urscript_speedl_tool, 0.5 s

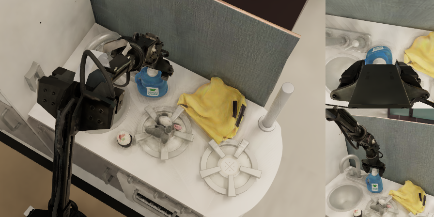R -23 872 438, 7 98 20, 93 0 -36, 56. Camera 990, 0 93 37, 100 0 0

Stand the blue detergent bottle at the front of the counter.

speedl(in_tool([0.001, 0.000, 0.000, 0.00, 0.00, 0.00]), a=5)
rq_move(255)
